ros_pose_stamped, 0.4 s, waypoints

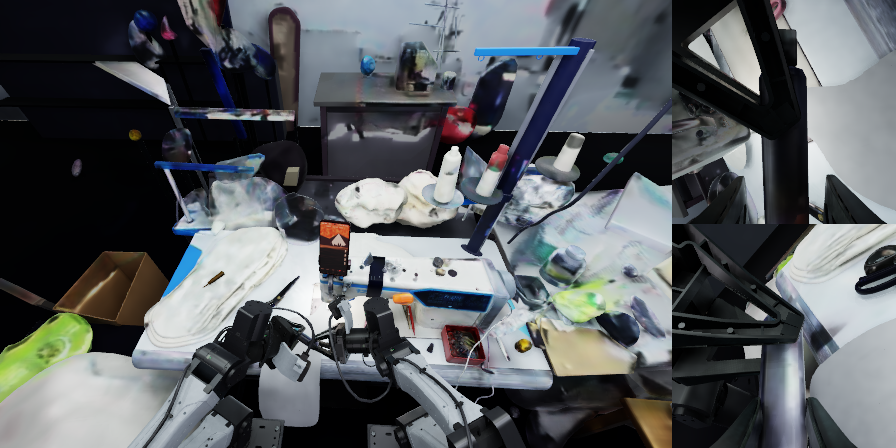R 179 32 158, 5 96 -28, 71 -23 -66, 22. L 191 77 164, 53 -50 -68, -53 43 -73, 38. Camera -120 -37 882, 70 4 -71, 5 -100 0
right_pose: {position: {x: 0.1786, y: 0.0322, z: 0.1577}, orientation: {x: -0.742, y: -0.295, z: -0.252, w: 0.546}}
right_gripper: {position: 0.0223}
left_pose: {position: {x: 0.1914, y: 0.0770, z: 0.1637}, orientation: {x: -0.386, y: 0.832, z: -0.370, w: 0.146}}
left_gripper: {position: 0.0381}

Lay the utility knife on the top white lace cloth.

right_pose: {position: {x: 0.1784, y: 0.0323, z: 0.1574}, orientation: {x: -0.743, y: -0.294, z: -0.252, w: 0.546}}
right_gripper: {position: 0.0192}
left_pose: {position: {x: 0.1926, y: 0.0772, z: 0.1650}, orientation: {x: -0.387, y: 0.831, z: -0.372, w: 0.149}}
left_gripper: {position: 0.0259}
